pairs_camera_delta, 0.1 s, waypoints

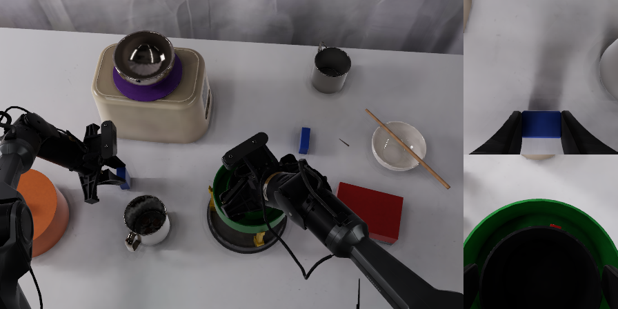R 39 54 880, -27 0 96, 84 -49 23, 98. L -236 38 1008, 52 33 79, 11 89 -44, 29. Camera 981, 0 -44 -90

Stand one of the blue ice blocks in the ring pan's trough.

R: position x=+1 y=+1 z=+0 rotation rx=+0.8 ry=+0.3 rz=-0.2 grip=+1 | L: position x=+2 y=-8 z=-20 rotation rx=+0.0 ry=-0.2 rz=+0.2 grip=-29
